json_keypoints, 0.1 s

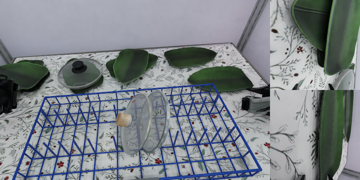R 418 -431 25, 79 33 -52, 53 6 84, 27. L 451 397 61, 70 10 -71, 71 -13 69, 36. Camera 37 -11 486, 69 -1 -73, -6 -100 -3
{"right": {"points": [323.4, -471.4, 87.8, 405.1, -432.7, 5.5, 430.3, -430.0, 45.1]}, "left": {"points": [367.3, 385.6, 146.1, 471.5, 393.6, 80.7, 431.3, 401.2, 41.8]}}

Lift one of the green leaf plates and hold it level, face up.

{"right": {"points": [336.9, -466.5, 86.2, 419.3, -427.9, 4.5, 444.1, -425.4, 44.0]}, "left": {"points": [367.1, 385.7, 145.8, 471.1, 393.7, 80.3, 431.3, 401.1, 41.8]}}
